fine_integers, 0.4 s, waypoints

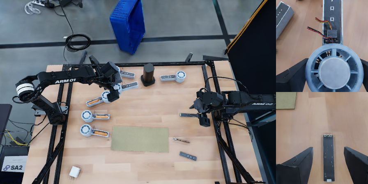R 13 -287 74, 4 62 -79, 100 -7 -1, 39. L 149 128 112, 12 -44 -89, -96 -27 1, 59. Camera -307 14 1035, 42 -1 -91, -2 -100 0
1317,-28713,7449,-19047,-17805,-6520,3909,14882,12769,11171,22386,-16906,5299,5904

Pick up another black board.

1344,-28585,7559,-18941,-17874,-6533,3960,19443,14114,6968,22731,-16400,5566,4328
